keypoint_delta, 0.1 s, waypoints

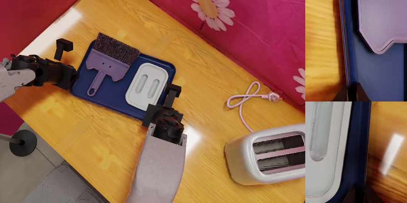R 23 795 191, -5 88 48, 95 19 -25, 10. L -253 796 312, 34 89 29, 88 -20 -43, 10. Camera 819, 0 96 27, 100 0 0

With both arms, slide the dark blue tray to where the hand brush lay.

R486502536505500498486497504 L480502523491500508508496499
